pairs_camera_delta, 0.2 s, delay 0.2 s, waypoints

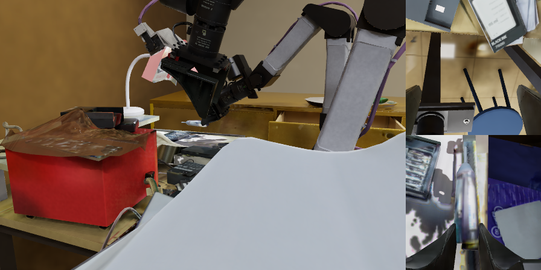R 5 -50 1141, -80 37 47, 34 -37 86, 19. L 7 -61 650, -27 85 46, 27 -39 88, 86. Camera 321, 0 -97 -24

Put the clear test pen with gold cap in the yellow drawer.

R: position x=+44 y=-36 z=+28 rotation rx=-0.1 ry=-1.8 rz=-0.7 grip=-19 | L: position x=+0 y=-1 z=-1 rotation rx=+0.4 ry=+0.3 rz=-0.1 grip=+1
